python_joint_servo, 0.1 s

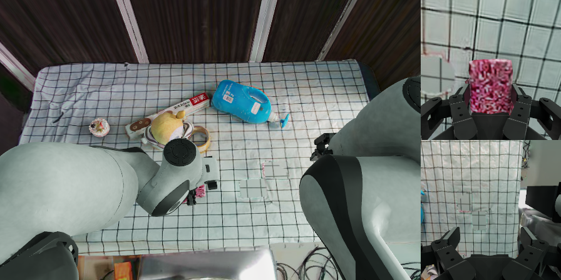R joints 1 -42 1 -154 0 113 44, 332 -239 323, 3 -1 -100, -100 -5 -2, 85. L joints -2 13 -21 -152 17 164 -3, 375 65 38, 0 0 -100, -99 -17 0, 56. Camera 170 0 872, 42 0 -91, 1 -100 0
right.servo_j([0.014, -0.726, 0.017, -2.682, -0.003, 1.978, 0.769])
right.gripper.move(0.085)
left.servo_j([-0.042, 0.235, -0.358, -2.652, 0.296, 2.865, -0.057])
left.gripper.move(0.056)

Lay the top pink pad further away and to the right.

left.servo_j([-0.038, 0.225, -0.363, -2.657, 0.290, 2.860, -0.052])
left.gripper.move(0.016)
